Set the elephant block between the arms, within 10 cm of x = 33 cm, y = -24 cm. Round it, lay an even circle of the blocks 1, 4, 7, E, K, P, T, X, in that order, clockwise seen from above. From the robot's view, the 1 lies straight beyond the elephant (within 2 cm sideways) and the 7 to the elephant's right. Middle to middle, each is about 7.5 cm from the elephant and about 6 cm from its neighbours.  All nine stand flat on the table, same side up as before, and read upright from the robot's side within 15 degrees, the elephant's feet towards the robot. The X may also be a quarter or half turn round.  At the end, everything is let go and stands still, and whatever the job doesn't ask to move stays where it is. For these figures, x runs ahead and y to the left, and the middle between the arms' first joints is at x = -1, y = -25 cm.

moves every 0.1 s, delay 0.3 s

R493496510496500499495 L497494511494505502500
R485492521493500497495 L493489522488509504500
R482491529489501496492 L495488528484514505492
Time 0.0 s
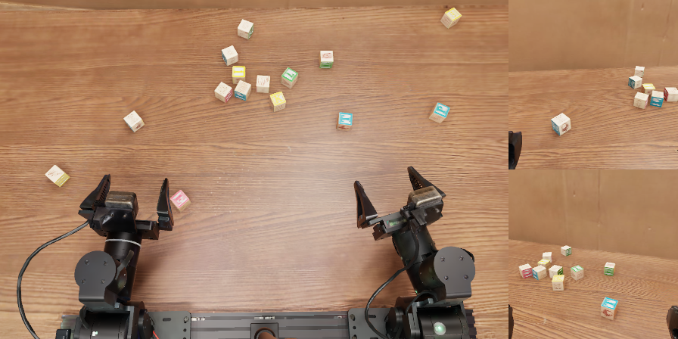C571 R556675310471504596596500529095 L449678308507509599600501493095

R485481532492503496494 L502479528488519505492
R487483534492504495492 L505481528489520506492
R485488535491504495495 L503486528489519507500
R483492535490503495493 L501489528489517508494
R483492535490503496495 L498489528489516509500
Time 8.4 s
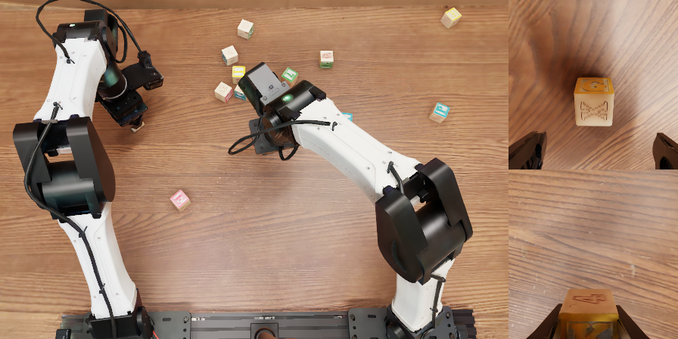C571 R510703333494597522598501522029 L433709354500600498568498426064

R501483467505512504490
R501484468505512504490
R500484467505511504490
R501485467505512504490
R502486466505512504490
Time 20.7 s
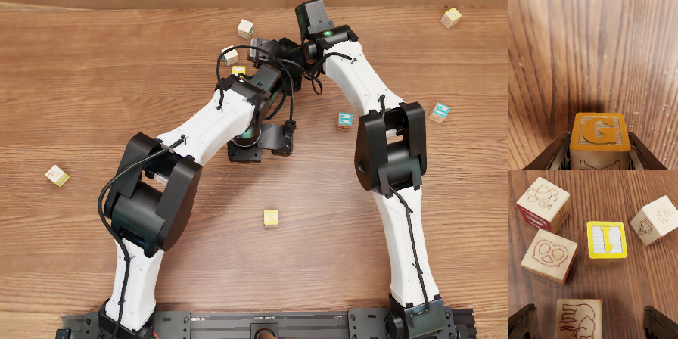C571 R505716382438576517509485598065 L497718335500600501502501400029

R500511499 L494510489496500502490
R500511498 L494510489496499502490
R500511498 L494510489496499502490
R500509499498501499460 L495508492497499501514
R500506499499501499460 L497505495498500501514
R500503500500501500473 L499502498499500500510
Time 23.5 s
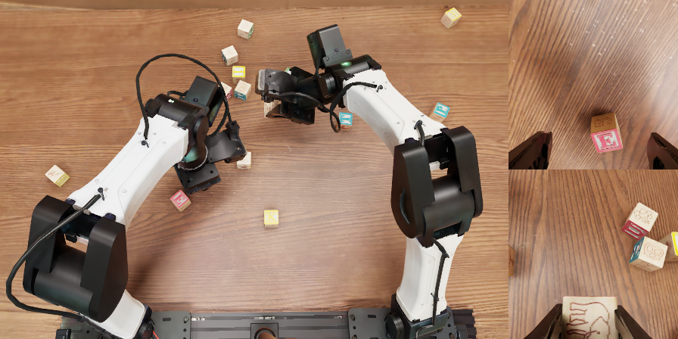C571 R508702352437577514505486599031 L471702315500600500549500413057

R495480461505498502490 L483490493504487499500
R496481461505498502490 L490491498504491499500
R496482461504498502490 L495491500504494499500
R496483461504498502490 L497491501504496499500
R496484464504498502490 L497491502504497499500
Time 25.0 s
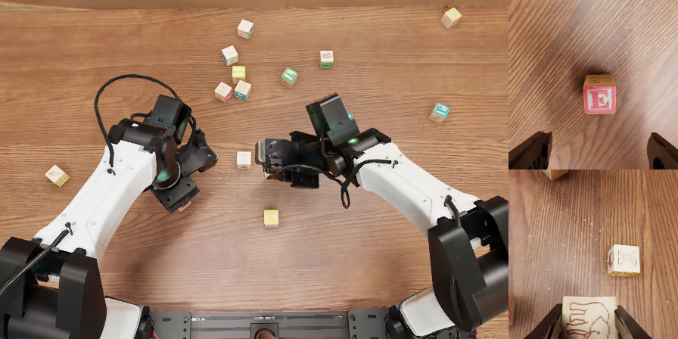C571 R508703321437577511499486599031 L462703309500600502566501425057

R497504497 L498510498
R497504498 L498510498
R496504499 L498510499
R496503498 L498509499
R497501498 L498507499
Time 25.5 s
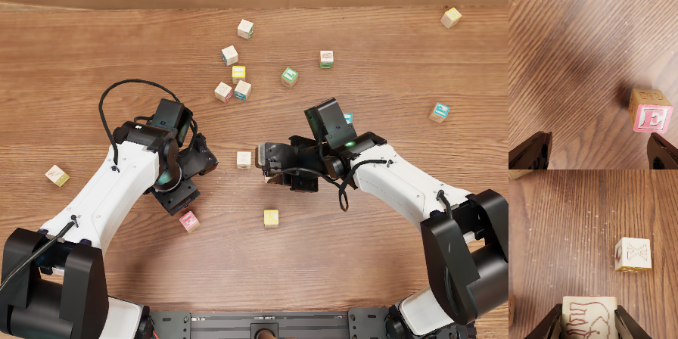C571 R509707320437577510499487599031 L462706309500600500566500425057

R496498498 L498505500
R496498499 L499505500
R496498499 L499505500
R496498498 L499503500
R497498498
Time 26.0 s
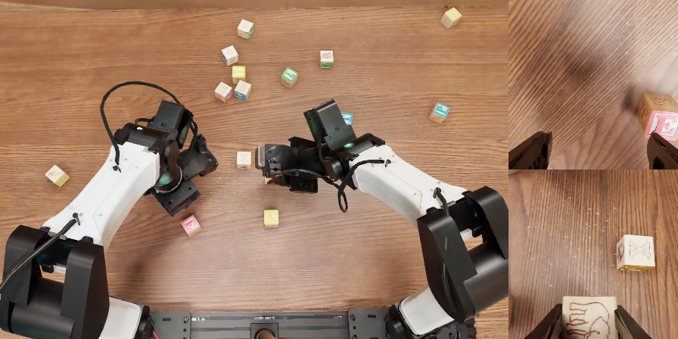C571 R509709320437577509500488599031 L462708309500600499566500425057

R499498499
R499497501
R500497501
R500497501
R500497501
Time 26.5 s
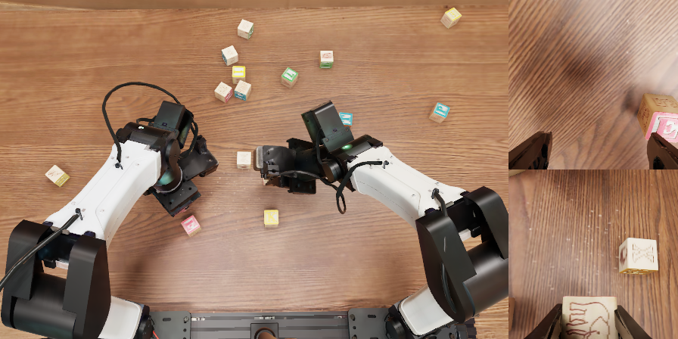C571 R508709320438578509499487599031 L462709309499600498566499425057

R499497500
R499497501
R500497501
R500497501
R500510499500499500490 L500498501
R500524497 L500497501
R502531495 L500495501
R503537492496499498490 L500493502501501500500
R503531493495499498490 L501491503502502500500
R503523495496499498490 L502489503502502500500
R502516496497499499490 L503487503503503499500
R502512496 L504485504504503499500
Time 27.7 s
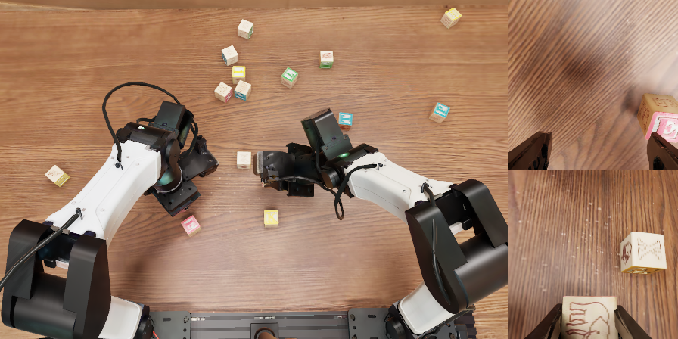C571 R508716320436576511499485599031 L462709308499600497566499425057

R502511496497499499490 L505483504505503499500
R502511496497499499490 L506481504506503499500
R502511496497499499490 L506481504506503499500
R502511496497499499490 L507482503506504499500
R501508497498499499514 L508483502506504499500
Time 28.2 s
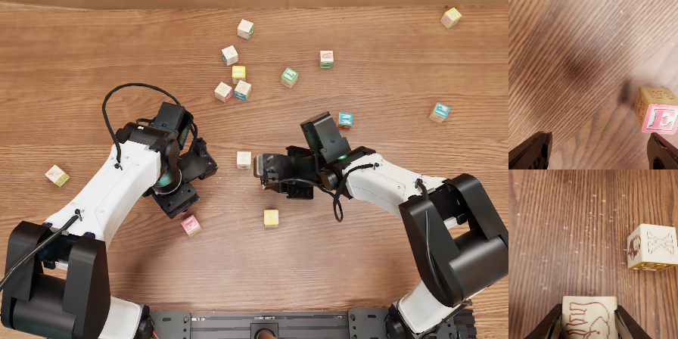C571 R508717320436576511499485599031 L461708307499600496565498424057

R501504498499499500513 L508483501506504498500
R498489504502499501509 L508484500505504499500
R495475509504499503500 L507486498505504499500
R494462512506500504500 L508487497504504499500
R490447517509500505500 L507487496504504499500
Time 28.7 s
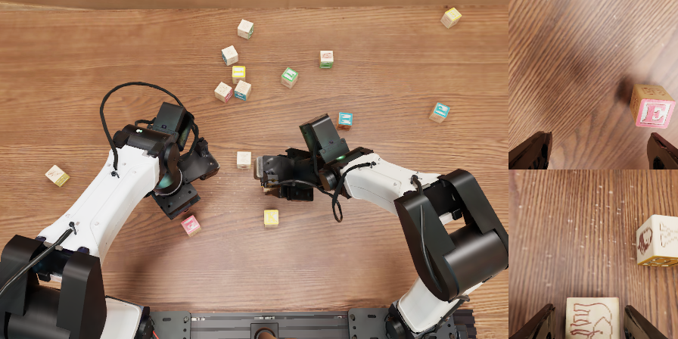C571 R508720319437577509499487599043 L463705307500600500563500422057

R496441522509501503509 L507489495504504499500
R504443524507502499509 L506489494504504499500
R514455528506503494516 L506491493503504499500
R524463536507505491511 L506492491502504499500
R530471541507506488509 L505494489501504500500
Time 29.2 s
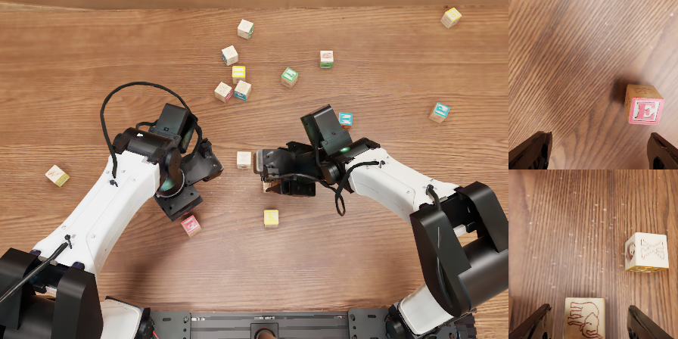C571 R508710319438578508498489599049 L464702306501600503561502420057

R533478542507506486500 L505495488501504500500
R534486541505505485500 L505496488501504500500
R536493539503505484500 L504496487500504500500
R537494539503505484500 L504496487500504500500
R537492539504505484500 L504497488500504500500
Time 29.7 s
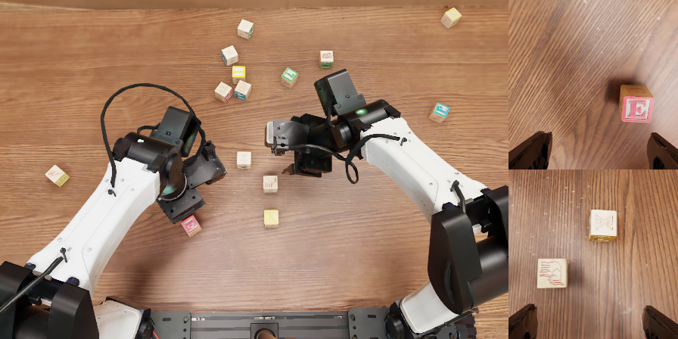C571 R517700328449586510502490599065 L466701305502600505558504419057

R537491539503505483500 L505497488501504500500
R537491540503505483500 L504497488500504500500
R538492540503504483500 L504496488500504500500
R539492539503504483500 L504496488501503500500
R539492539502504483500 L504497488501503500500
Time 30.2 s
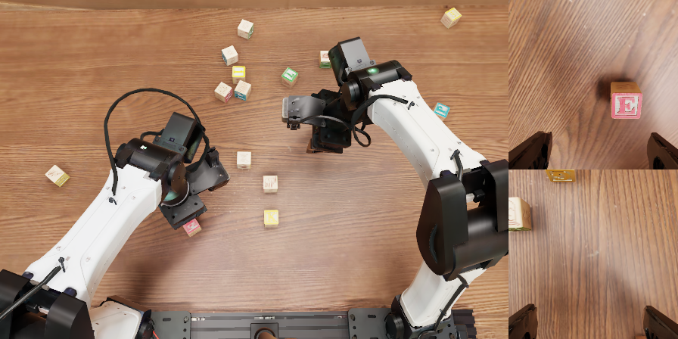C571 R531699341469595508506494600065 L467700302502600505555503416057

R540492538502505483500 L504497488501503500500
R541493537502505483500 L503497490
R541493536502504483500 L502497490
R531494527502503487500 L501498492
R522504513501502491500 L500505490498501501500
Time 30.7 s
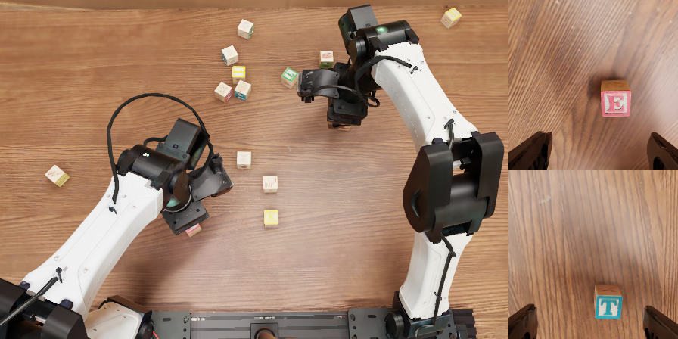C571 R544698353488599506510495599065 L469700300502600506552504415057

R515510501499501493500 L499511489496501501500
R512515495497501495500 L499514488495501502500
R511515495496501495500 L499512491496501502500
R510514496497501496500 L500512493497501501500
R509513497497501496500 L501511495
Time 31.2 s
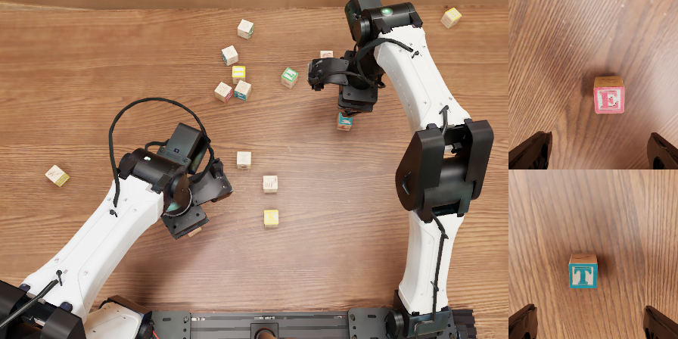C571 R550700357497600504511496599065 L468701298501600503552502414057

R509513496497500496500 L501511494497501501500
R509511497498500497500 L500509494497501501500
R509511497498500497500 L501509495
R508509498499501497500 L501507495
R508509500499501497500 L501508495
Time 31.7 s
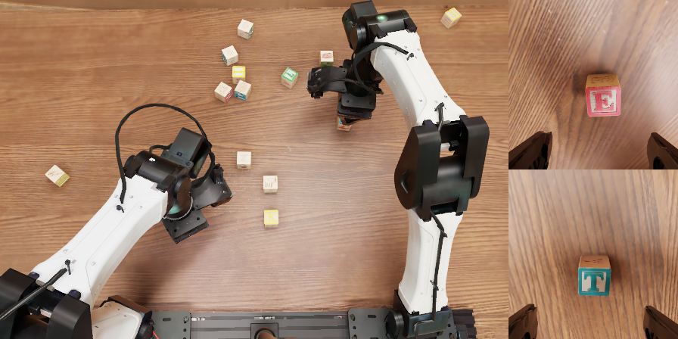C571 R551705355498600500511500599065 L468705296500600500552500414057

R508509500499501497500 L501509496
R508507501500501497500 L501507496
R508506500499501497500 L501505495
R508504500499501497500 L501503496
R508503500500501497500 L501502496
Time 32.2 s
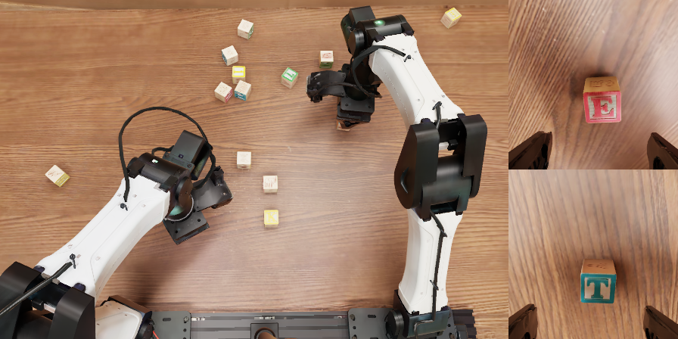C571 R551708355498600499511501599065 L468708296499600499552499414057

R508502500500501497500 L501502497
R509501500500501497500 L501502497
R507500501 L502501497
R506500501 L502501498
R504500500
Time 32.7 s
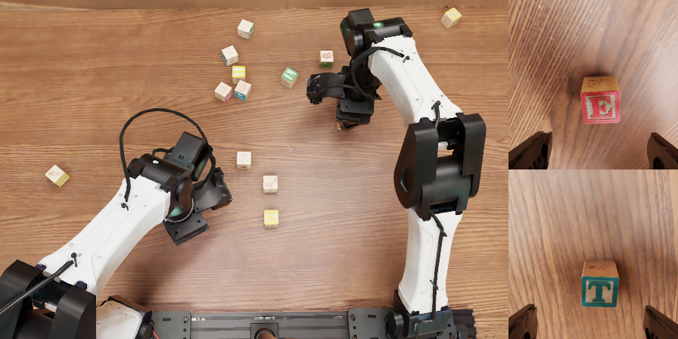C571 R551709354499600498511502599065 L467709295499600498552499414057

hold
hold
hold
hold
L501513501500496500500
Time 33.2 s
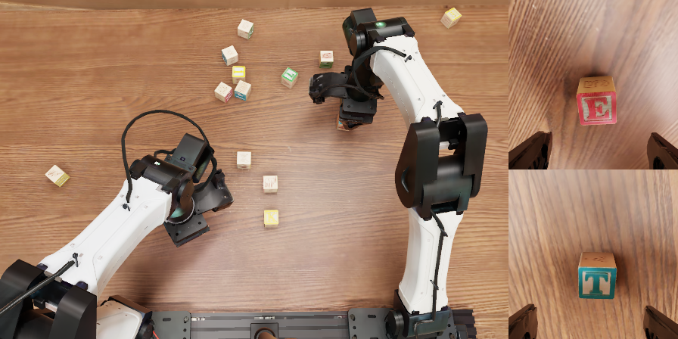C571 R553709355501600499512501599065 L468709295499600498551499414057

L501526502500492500500
L500531499498493501500
L498529496497495502500
L498519497498497501500
L498512498498498501500
L498506499
L499503500
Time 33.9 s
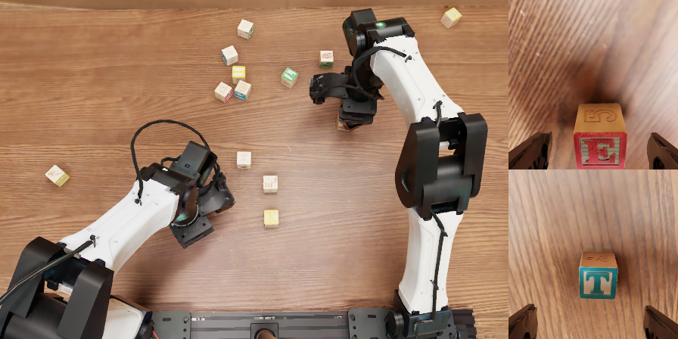C571 R553709354501600498512501599065 L469719296500600499555499416057

L498502500
L499502500
L499502500
L499502500
L499501500500498501460
L499500500500499501460
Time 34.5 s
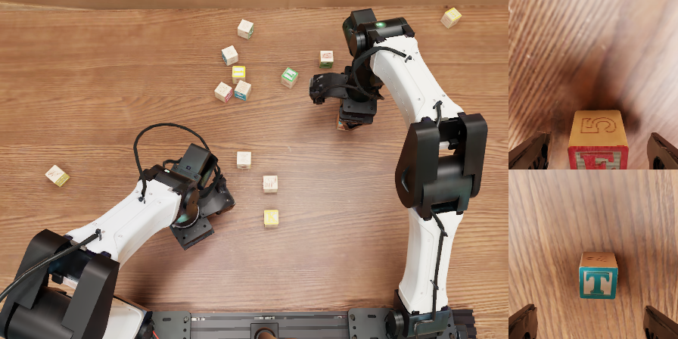C571 R553709354501600498512501599065 L468721295499600498555499417057

L499500500500499500481
L499500500500500500489
L500500500500500500489
L499500500500500500489
L502488506503500499490
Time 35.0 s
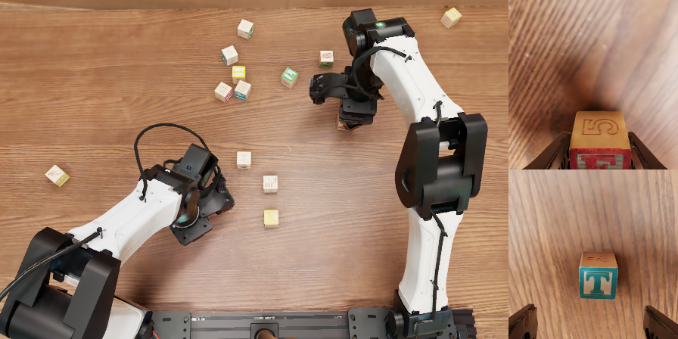C571 R553709354501600498512501599065 L468721295499600498556499417029

L504476511506500498490
L506463514507499497490
L509452518509499496490
L518451519509493496490
L524455516507487496490
L532463514505482496490
L537468514505478495490
L541475514503476495490
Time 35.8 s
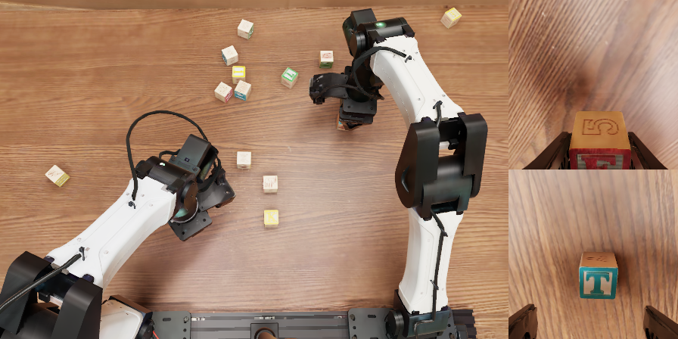C571 R553709354501600498512501599065 L470710297499600500559500419029

L542482512501475496490
L543486512500474496490
L543487512500474496490
L543487512500474496490
L544488511500475496490
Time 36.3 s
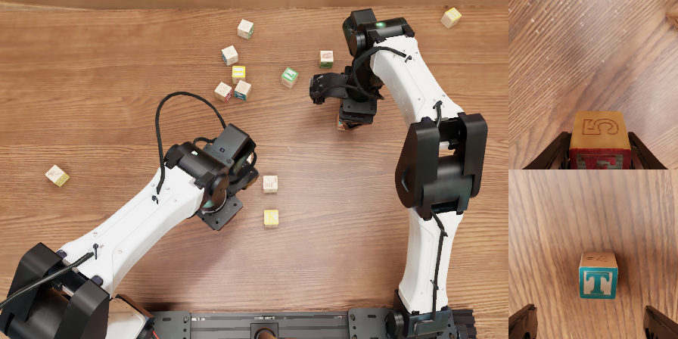C571 R553709354501600498512501599065 L484702300502600503576501435029

L544488512501475496490
L544488512501476496490
L544488512500476496490
L544489512500476496490
L544489512500476495490
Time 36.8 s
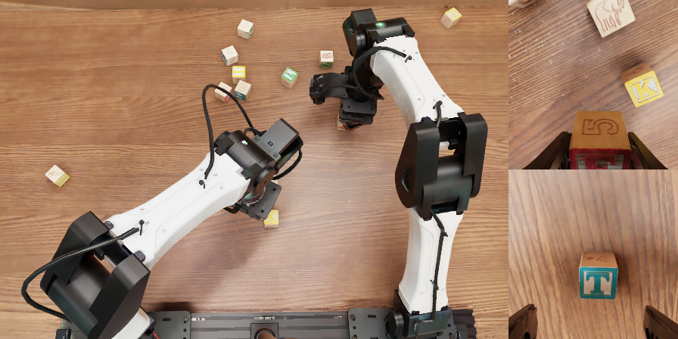C571 R553709354501600498512501599065 L502700304502600503592499461029

L544489511500477496490
L544489510500477496490
L544490510500477495490
L531491507500483496490
L514501501498489499490
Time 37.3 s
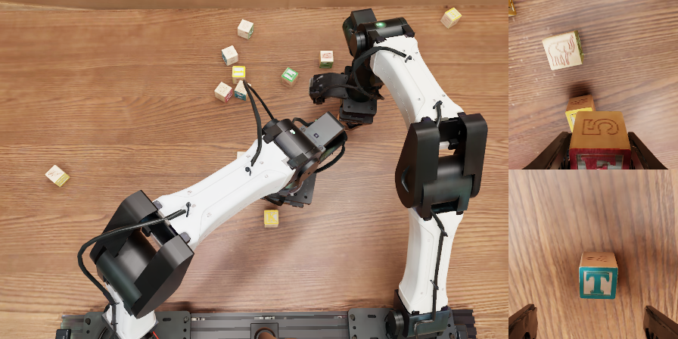C571 R553709354501600498512501599065 L519699308503600504599497487029

L502508496497494501490
L498512494497497502490
L497512493497499502490
L496514493496500503490
L498513494497500502490
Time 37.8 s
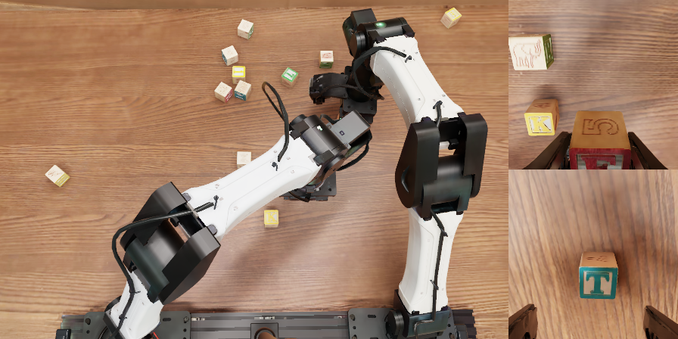C571 R553709354501600498512501599065 L524701308503600503600497502029

L498513494497500502490
L498512494497500502490
L499511495
L500509496
L500509496
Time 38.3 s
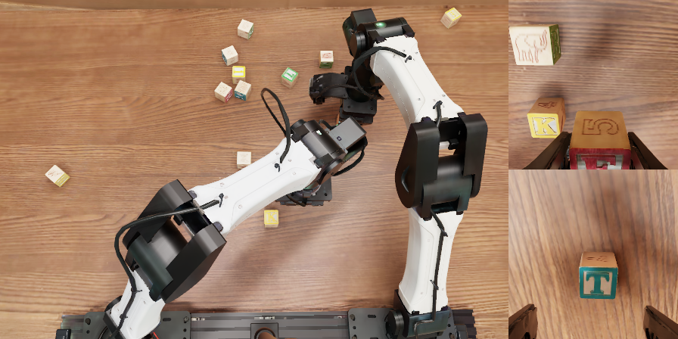C571 R553709354501600498512501599065 L522705307500600500600500503029

L501509497
L501508497
L501506497
L501504497
L501503497
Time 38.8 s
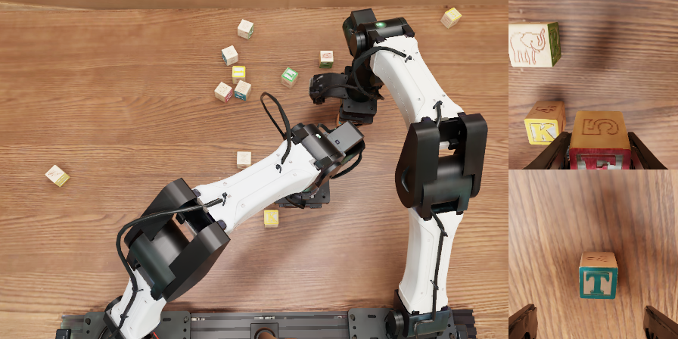C571 R553709354501600498512501599065 L522708306499600499600501503029

L501503497
L501502497
L501502498
L501501498
hold
hold
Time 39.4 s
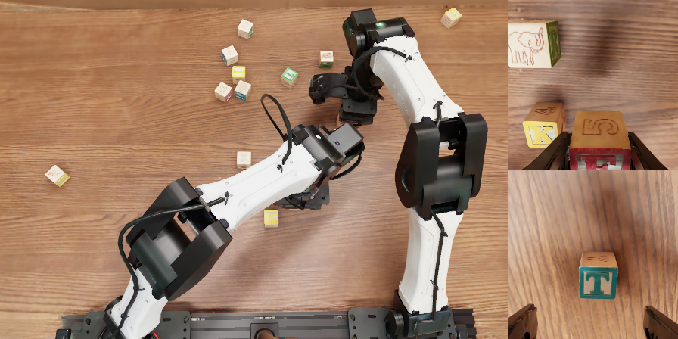C571 R553709354501600498512501599065 L522709306499600499600501503029

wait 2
R500513502 L501513500
R500527505500501500500 L503526499
R500533503 L500531498
R501536499497501499500 L498528497
R501534496495501499500 L498517499
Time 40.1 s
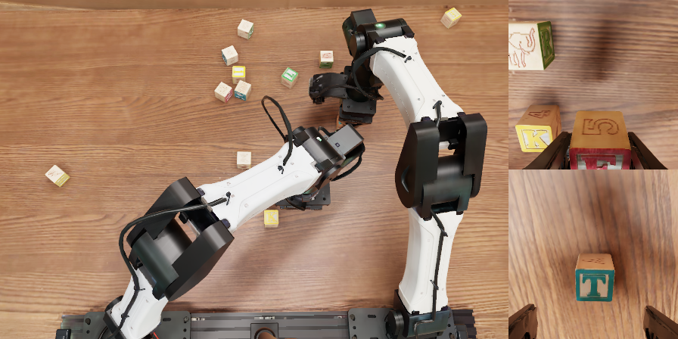C571 R553711356500600501512499599065 L523712306500600500600500503029

R501529494495501499500 L499510500
R501521496496501499500 L500504500
R501516496496501499500
R500514497496501499500
R500515497496501499500
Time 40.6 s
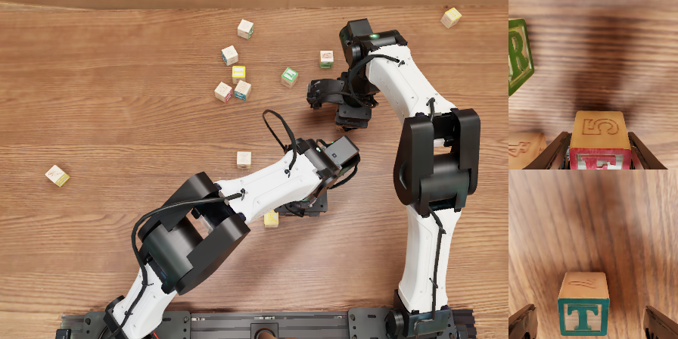C571 R553718357500600502512498599065 L523721305499600498600501503029

R500514497497501499500
R500513498497501499500
R500510498497501500460 L500500500500501500514
R500507499498500500460 L500500500500501500514
R499501501500500500473 L500500500500501500510
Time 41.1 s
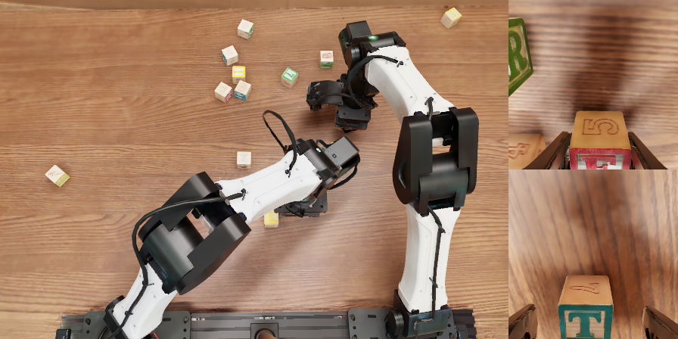C571 R553719356501600500512500599065 L523721305499600498600501503029

R499499502501500500488
R499499502501500500489
R499499501500500500489
R499485506503500501490 L504486504502501498500
R498472511506500501490 L508473507503501496500
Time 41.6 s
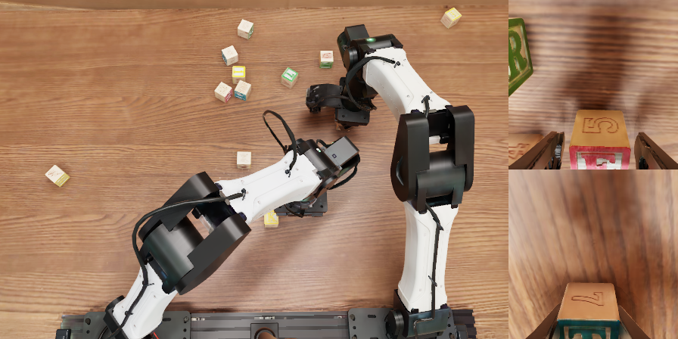C571 R553721356501600498512502599030 L523721305499600498600501503042

R497459512508500501490 L510460509505501494500
R497450511508500502490 L513447511506500492500
R491445504508507502490 L505442507511500492500
R484441499509514502490 L496442502515500492500
R475447492508520503490 L481453494518500495507
R465454488507523503490 L467469489519499498507
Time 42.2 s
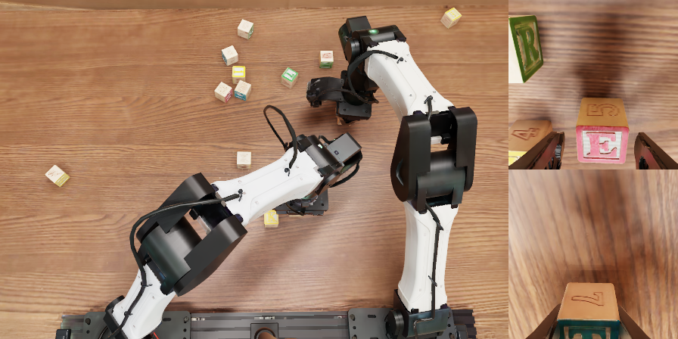C571 R553716357501600499513501599030 L523716305499600498600501502042

R459464483506524503490 L461484488519498501500
R459471480505526504490 L459491489518497502500
R460476476503527504490 L460494490518497503500
R462481474502528504490 L460495490518497503500
R461484474502528504490 L460495490519497503500
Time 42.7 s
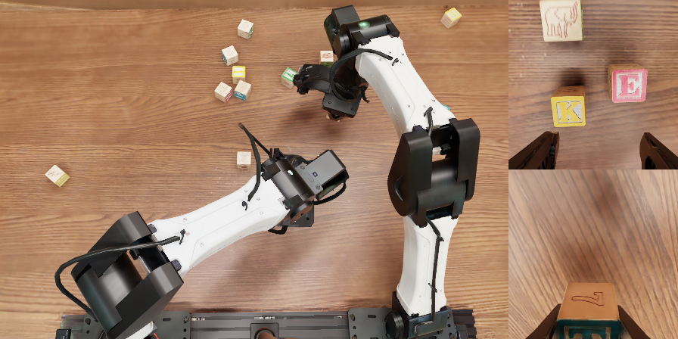C571 R541703352500600502539498592030 L513705298505598518600496499049

R461485473502528504490 L460494491519497502500
R461484474502528504490 L463493493518496502500
R461484475502529504490 L467493495517496501500
R461484475502529504490 L474493498515496501500
R462484474502529504490 L479493500513497500500
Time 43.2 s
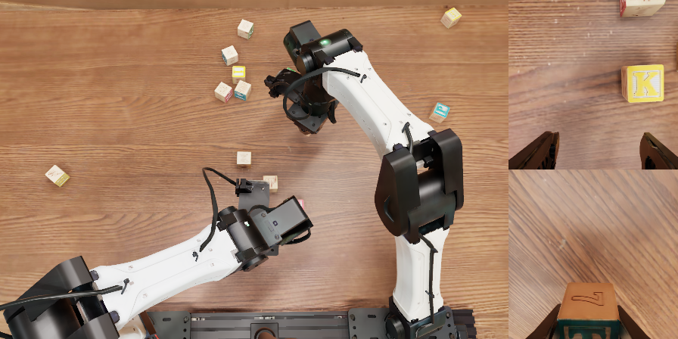C571 R526702343500600501566499575030 L497708290501594535600500497049

R462484474502528504490 L487492504510497500500
R462484474502528505490 L493491506508497499500
R462484475502528505490 L497491507506497499500
R461484476502528505490 L498491506505497498500
R460484477502528505490 L498491506505498498500
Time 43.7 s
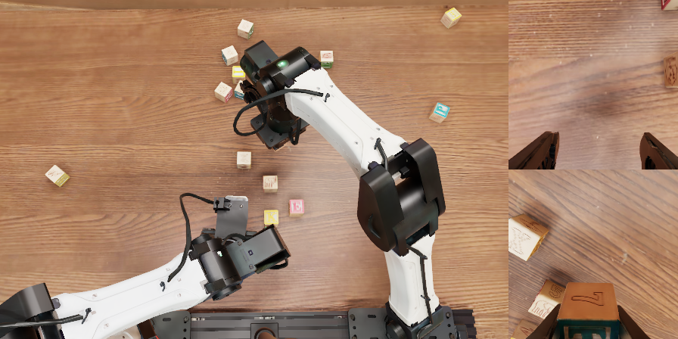C571 R512702335500600501585500552030 L490708288499590544600502498049

R459484479502528505490 L498491505505498498500
R458487479501528505490 L498493504504498499500
R461493479499527504490 L499497503
R473497484499521503490
R488506488498514500490
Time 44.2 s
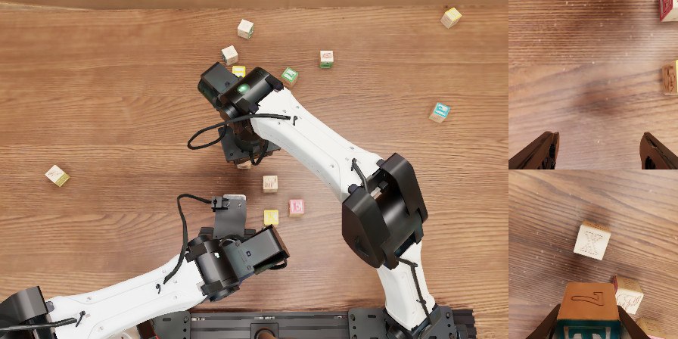C571 R494698325496600503598503520030 L489706289499588548600501500049

R499511492498508498490
R503516491497503497490
R504515491497501497490
R503515491497500497490
R503514492498499498490
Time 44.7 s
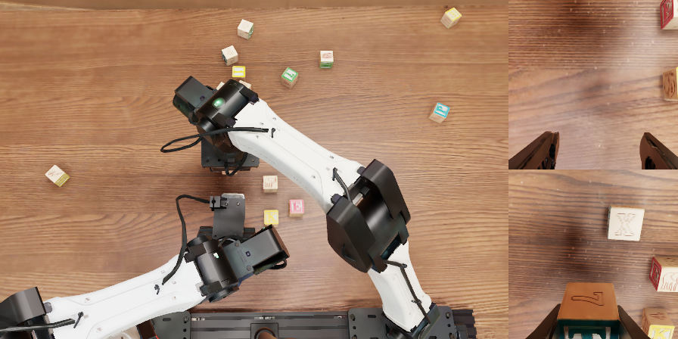C571 R489701321497600501600503501030 L489706290499587549600501501049

R502513492498499498490
R503513491498499498490
R502511492498499498490
R502509492498499498490
R501509493
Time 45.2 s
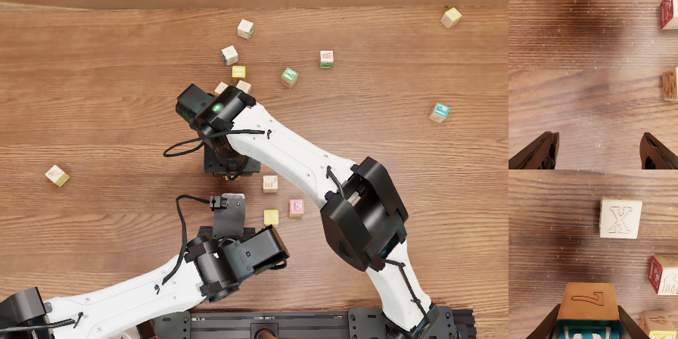C571 R490705320499600499600501501030 L489706290499587549600501501049

R501511493
R501509494
R501507494
R500504494
R500504494
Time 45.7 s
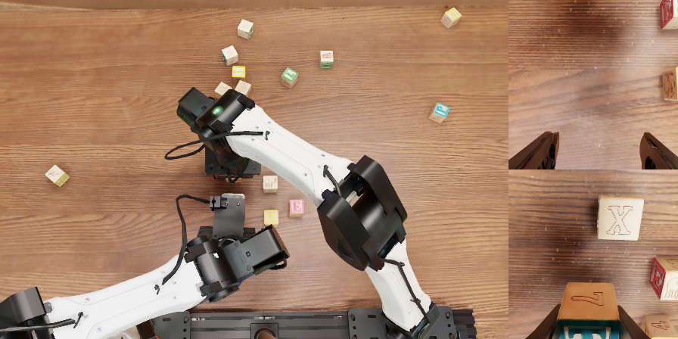C571 R491708320500600498600500501030 L489706290499587549600501501049

R500504494
R500504494
R500503495
R499501496
R499500498
hold
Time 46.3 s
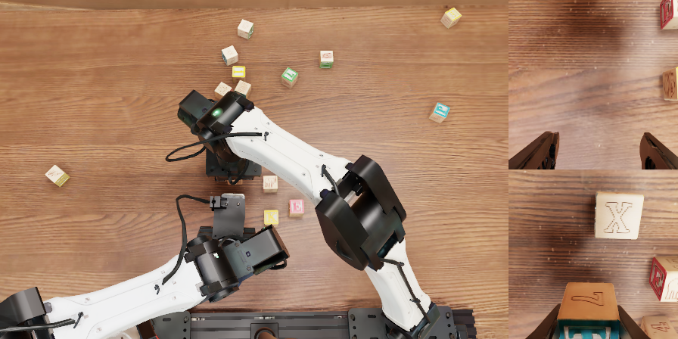C571 R491709319501600498600499501030 L489706290499587549600501501049

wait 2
R500512500
R500525501
R502529499
R503527499
R503520499
